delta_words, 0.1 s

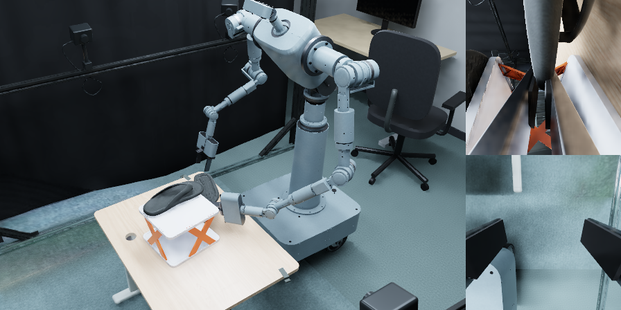R -173 1473 2050, -22 96 -16, -56 1 83, 88. L -121 1320 1528, -92 16 36, 14 99 -6, 6. Base. Head 0 70. Camera 1411, 0 56 83, 100 0 0

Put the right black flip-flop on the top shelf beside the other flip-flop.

R tipaway 0 close 1 L right 15 up 15 away 5 tipaway 14 ccw 1 tipright 5 close 6 E500499
